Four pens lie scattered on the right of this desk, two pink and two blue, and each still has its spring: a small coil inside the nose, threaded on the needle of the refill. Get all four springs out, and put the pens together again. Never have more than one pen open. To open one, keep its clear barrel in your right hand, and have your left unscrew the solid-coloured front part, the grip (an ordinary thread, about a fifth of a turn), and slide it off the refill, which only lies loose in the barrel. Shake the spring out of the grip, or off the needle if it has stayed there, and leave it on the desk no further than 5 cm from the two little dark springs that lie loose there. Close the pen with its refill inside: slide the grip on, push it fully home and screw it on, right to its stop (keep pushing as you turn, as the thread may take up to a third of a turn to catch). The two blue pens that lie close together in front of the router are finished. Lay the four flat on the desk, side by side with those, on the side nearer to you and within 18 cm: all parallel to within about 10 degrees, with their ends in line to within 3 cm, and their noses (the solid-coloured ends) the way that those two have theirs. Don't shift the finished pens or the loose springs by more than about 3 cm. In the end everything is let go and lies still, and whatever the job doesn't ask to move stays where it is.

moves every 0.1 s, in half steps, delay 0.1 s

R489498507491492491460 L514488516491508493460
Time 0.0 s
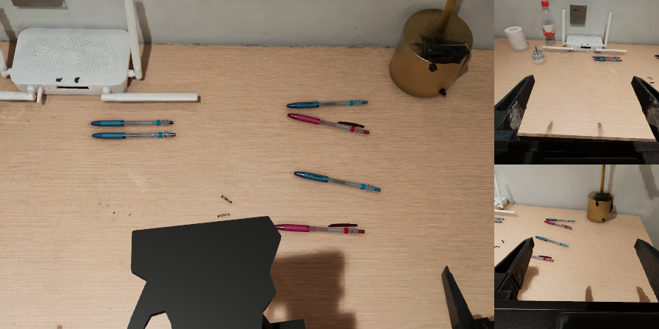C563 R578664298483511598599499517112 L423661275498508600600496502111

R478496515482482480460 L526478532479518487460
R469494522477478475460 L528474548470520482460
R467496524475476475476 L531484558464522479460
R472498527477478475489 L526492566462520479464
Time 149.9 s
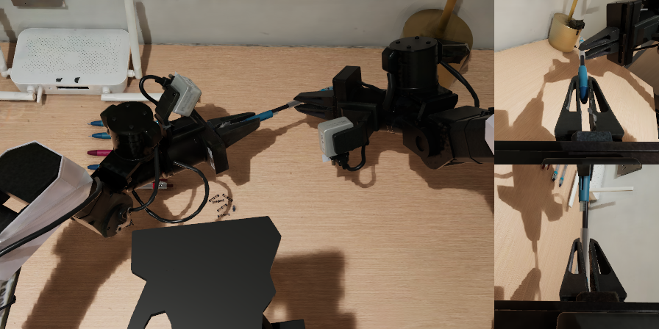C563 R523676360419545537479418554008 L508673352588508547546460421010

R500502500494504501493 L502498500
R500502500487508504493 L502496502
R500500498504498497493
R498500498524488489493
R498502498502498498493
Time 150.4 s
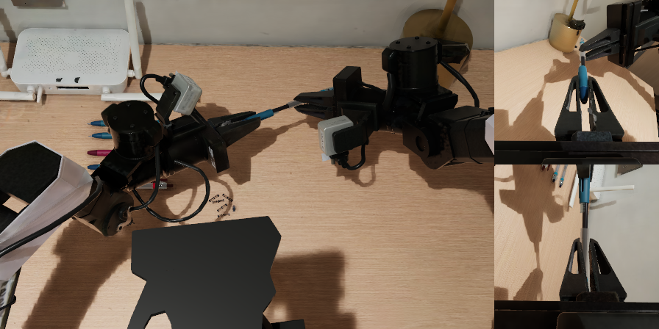C563 R523676360419545537477417551008 L509673352588508547547460421010

R500502498476512511493 L500498500
R500502500496502501493 L500500502
R500502500524488489493
R500500500504498497493 L502502502
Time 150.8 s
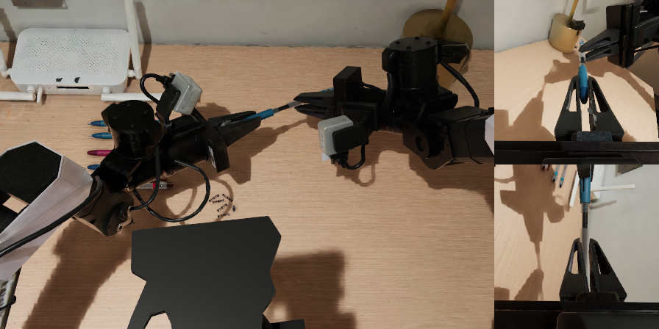C563 R523676360419545537477417551008 L509673352588508548547460421010

R498500498477512509493
R498502498494504503493 L504502502
R498500500521488491493 L504502502
R498500500513494494493 L506502503
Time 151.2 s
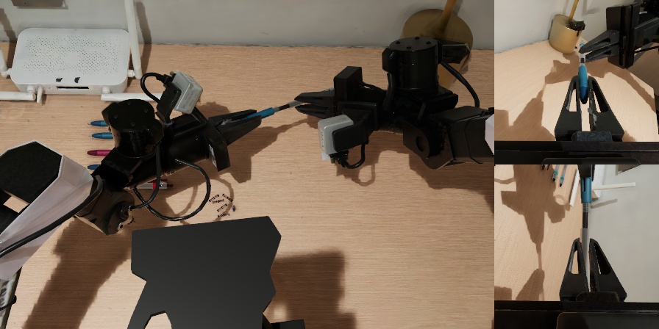C563 R523676360419545538478417551008 L509673353588508547546460421010

R498502498492504503493 L508502503
R498502498492504503493 L506500503
hold
hold
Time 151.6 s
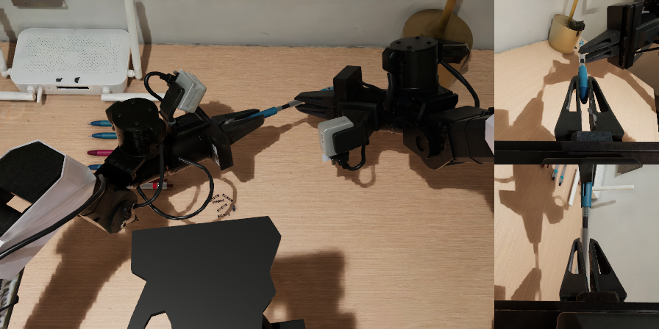C563 R523676360419545538480418554008 L510673353588508547546460421010

R498502498
hold
R498502498
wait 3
L509500505
L519502510
L523502511
L521504511
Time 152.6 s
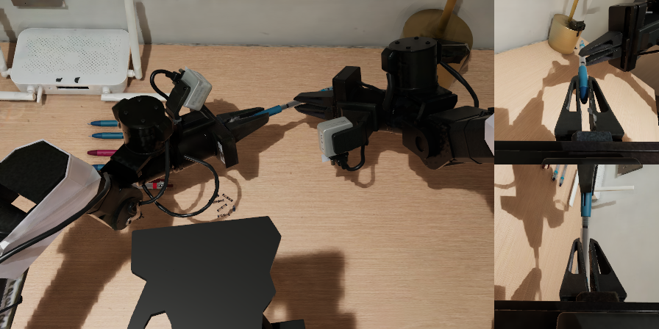C563 R523676360419545537479418554008 L513673355588508547547460421010

L517502508
L515502508
L513502506
R497500496 L512500503517502508491
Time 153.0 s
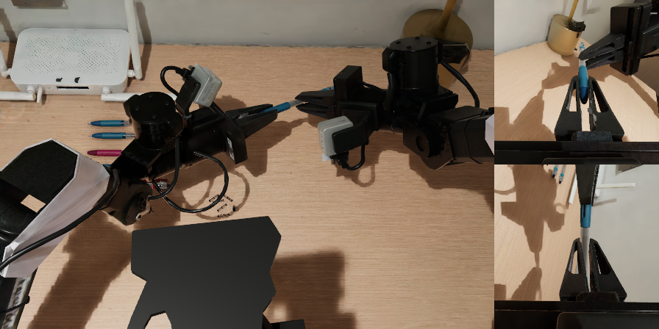C563 R523677361420546539479419554008 L515674356588508547546459421010

R495500495 L506500501532504516491
R493498495 L504500501559506530491
R493500493 L504500499577508542491
R495500493 L504502499583508545491
